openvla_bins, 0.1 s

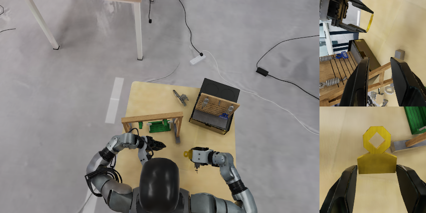R 157 229 963, -63 7 77, 12 -98 18, 43. L 10 183 911, 81 28 51, -58 41 70, 25. Camera 1073, 2 -42 -91

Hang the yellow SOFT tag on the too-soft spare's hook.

124 126 127 129 126 130 0 128 127 128 131 128 130 73
